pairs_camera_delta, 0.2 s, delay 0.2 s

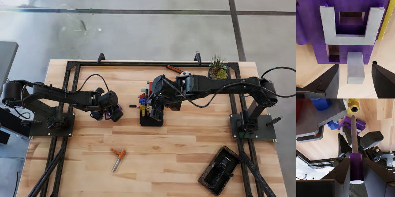R 6 10 868, -59 17 79, -26 89 -38, 11. L -173 29 1078, 35 0 94, -65 -72 25, 29. Camera 1030, 0 -41 -91

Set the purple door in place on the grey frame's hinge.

R: position x=+0 y=+0 z=+0 grip=-11 | L: position x=+1 y=+0 z=+2 rotation rx=+0.0 ry=+0.0 rz=+0.1 grip=+1
